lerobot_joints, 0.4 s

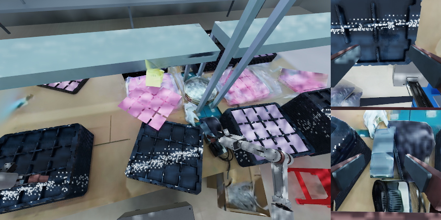R joints 115 -81 -72 -78 23 75 -29, 669 -413 80, 56 19 -81, 19 -98 -9, 69. L joints -114 -85 102 -113 -12 134 -19, 534 413 231, 4 0 -100, 2 -100 0, 78. Torso joints 644. Base. Camera 466 -67 772, 51 -10 -85, -14 -99 3
{"right_j1.pos": 114.6, "right_j2.pos": -80.5, "right_j3.pos": -72.1, "right_j4.pos": -77.8, "right_j5.pos": 23.1, "right_j6.pos": 75.5, "right_j7.pos": -29.4, "right_grip.pos": 89, "left_j1.pos": -114.5, "left_j2.pos": -85.2, "left_j3.pos": 101.6, "left_j4.pos": -113.3, "left_j5.pos": -12.2, "left_j6.pos": 133.9, "left_j7.pos": -18.6, "left_grip.pos": 100, "t1.pos": 644.0, "forward.pos": 0.0, "left.pos": 0.0, "turn_left.pos": 0.0}

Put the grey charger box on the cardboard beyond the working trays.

{"right_j1.pos": 113.5, "right_j2.pos": -81.1, "right_j3.pos": -72.0, "right_j4.pos": -75.5, "right_j5.pos": 23.3, "right_j6.pos": 72.0, "right_j7.pos": -30.2, "right_grip.pos": 87, "left_j1.pos": -114.5, "left_j2.pos": -85.2, "left_j3.pos": 101.6, "left_j4.pos": -113.3, "left_j5.pos": -12.2, "left_j6.pos": 133.9, "left_j7.pos": -18.6, "left_grip.pos": 100, "t1.pos": 644.0, "forward.pos": -0.3, "left.pos": -0.2, "turn_left.pos": 0.0}
